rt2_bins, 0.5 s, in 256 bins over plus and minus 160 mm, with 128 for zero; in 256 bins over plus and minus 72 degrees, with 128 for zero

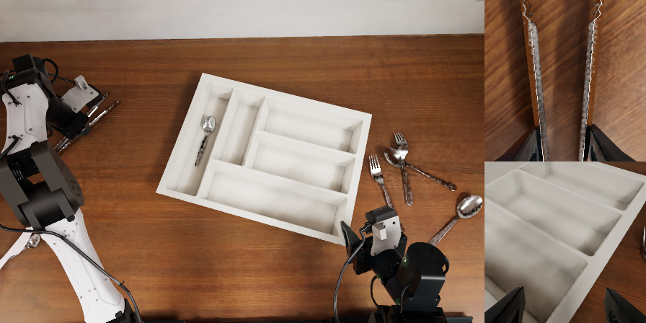R 211 -204 114, 83 28 -48, 31 -95 -2, 54. L 488 428 14, 15 -9 -98, -61 -79 -3, 33. Camera 32 29 912, 37 0 -93, -2 -100 0

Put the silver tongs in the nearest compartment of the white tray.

0 170 82 131 108 184 118 116 130 129 140 129 126 128 255
